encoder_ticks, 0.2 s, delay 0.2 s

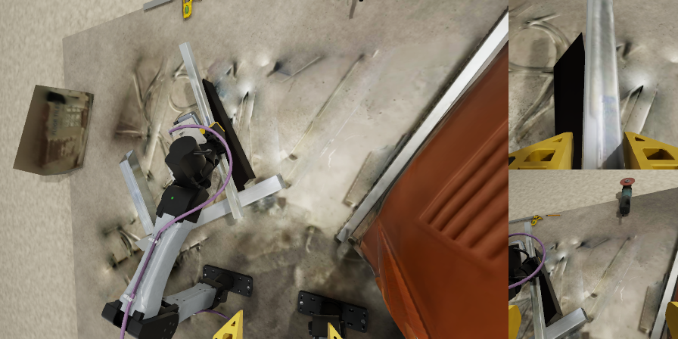R joints 16 68 111 -70 7 15, 267 -126 468, 89 12 -44, 4 -98 -18, 93. L joints -6 109 83 -15 -22 -18, 527 179 166, 74 29 -61, 36 -93 0, 27. Camera 457 -170 696, -6 36 -93, 5 -93 -36
2228,2822,3312,1256,2130,2220,93,1974,3287,2994,1876,1800,1843,27

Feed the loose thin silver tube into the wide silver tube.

2228,2822,3312,1256,2130,2220,93,2141,3273,2963,1891,1812,1847,0
